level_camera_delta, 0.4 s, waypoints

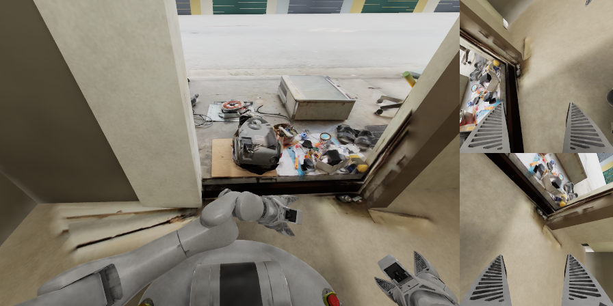R 477 602 184, 44 69 58, 68 -68 29, 119. L 232 629 367, 64 70 31, -20 55 -81, 119. Base. Camera 848, 0 65 76, 100 1 0

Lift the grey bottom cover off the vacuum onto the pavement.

L500500500500500500499 B512488523
